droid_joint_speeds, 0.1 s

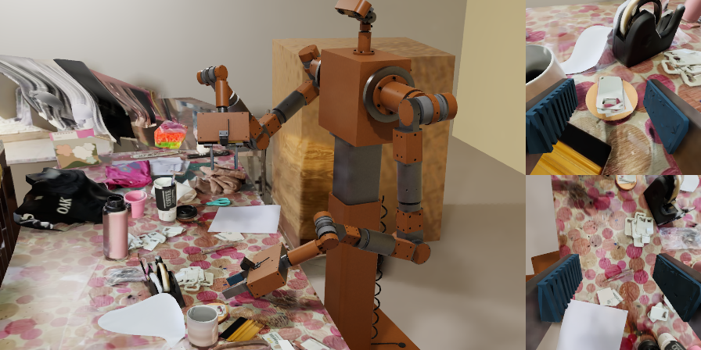R joints 152 -111 -95 -80 19 127 -42, 463 9 303, 11 42 -90, 97 -24 1, 62. L joints -87 -85 88 -115 -32 57 29, 556 362 94, 78 -38 -50, -43 -90 0, 56. Camera 945 1677 904, -32 -88 -34, -94 34 0

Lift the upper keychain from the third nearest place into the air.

[0.00, 0.00, 0.00, 0.00, 0.00, 0.00, 0.00, 0.29, -0.01, -0.01, 0.02, 0.04, 0.00, -0.01, 0.01, 0.36]
